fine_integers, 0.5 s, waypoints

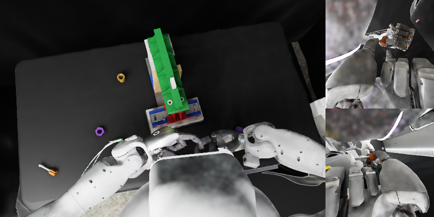R 218 -80 239, -52 79 33, -37 -55 75, 18, tips -41 -83 194, -40 -112 195, -23 -78 94, -2 -80 88, 17 -86 79. L 229 -63 244, -50 -82 -27, 85 -52 -1, 37, tips -53 74 191, -53 122 193, -27 82 91, -7 83 86, 12 89 76. Camera 188 52 1101, 23 -3 -97, -13 -99 0
21773,-7974,23852,-10436,14519,25110,1790,-4094,-8306,19369,-3988,-11156,19508,-2251,-7847,9408,-229,-7995,8830,1669,-8558,7872,22870,-6305,24384,18501,10483,-14044,3674,-5343,7375,19105,-5341,12243,19251,-2725,8180,9081,-732,8322,8606,1207,8861,7596

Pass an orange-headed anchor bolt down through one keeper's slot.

21762,-7978,23842,-10433,14527,25117,907,-4103,-8285,19379,-3971,-11099,19487,-2247,-7839,9416,-226,-7990,8836,1669,-8560,7870,22004,-7853,23856,18495,10501,-14065,3525,-5344,7372,19106,-5322,12194,19243,-2725,8180,9082,-732,8322,8606,1207,8861,7596
